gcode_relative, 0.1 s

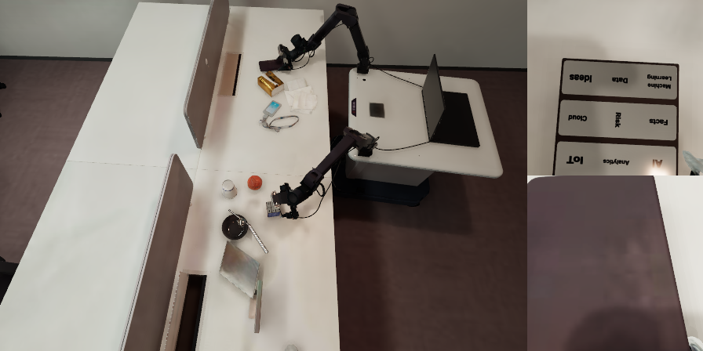R 526 -274 20, 78 19 -59, 23 -97 0, 86. L 405 702 60, 53 16 -84, 31 -95 1, 87. Camera 421 1155 1258, 6 -45 -89, -99 -14 0

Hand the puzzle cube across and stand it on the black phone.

T1 G91 G1 X0.2 Y0.0 Z-2.0 A0.0 B0.0 C0.0 S45.9
T2 G91 G1 X6.6 Y1.4 Z-7.9 A0.0 B0.0 C0.0 S87.8
